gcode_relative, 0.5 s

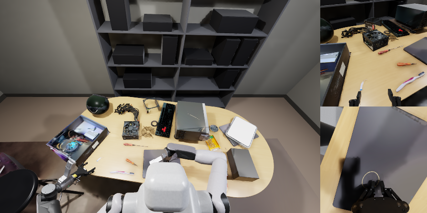R 313 -29 43, 1 7 -100, 94 35 3, 13. L 268 527 148, 72 -41 -56, -51 -86 -2, 70. Camera -67 59 1172, 67 -5 -74, -3 -100 3

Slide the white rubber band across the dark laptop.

T1 G91 G1 X-1.8 Y4.1 Z-3.2 A-2.6 B1.0 C1.7 S12.9
